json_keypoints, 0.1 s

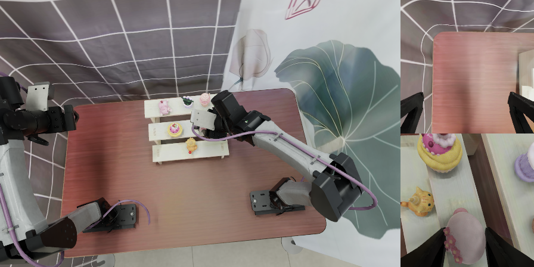R 269 -71 152, 33 50 -80, 94 -24 23, 40. L 273 354 309, 46 -1 -89, 1 -100 1, 90. Camera -31 -33 941, 32 -2 -95, -10 -100 -1
{"right": {"points": [229.9, -131.1, 247.3, 241.1, -63.2, 144.6, 297.7, -77.9, 158.6]}, "left": {"points": [218.4, 354.4, 416.0, 273.4, 298.9, 309.8, 272.9, 408.5, 308.7]}}

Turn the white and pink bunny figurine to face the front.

{"right": {"points": [230.3, -130.5, 245.8, 243.7, -63.6, 143.5, 294.1, -76.5, 155.6]}, "left": {"points": [218.4, 354.4, 416.1, 273.4, 298.8, 309.8, 272.9, 408.4, 308.8]}}
